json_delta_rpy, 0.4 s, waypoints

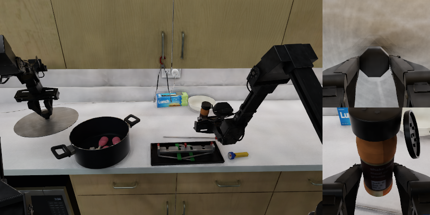R 578 -168 122, 97 17 -17, 17 -98 -5, 37. L 557 501 177, 31 4 -95, 12 -99 0, 34. Camera -189 44 591, 88 -3 -47, -3 -100 0

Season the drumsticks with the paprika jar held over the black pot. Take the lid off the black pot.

{"right": {"position": {"x": -4.0, "y": 121.4, "z": 42.1}, "rotation": {"roll": 1.6, "pitch": -6.4, "yaw": 11.0}, "grip": 0.00}, "left": {"position": {"x": 11.8, "y": 75.6, "z": -65.4}, "rotation": {"roll": 0.2, "pitch": -0.9, "yaw": 0.1}, "grip": 0.00}}
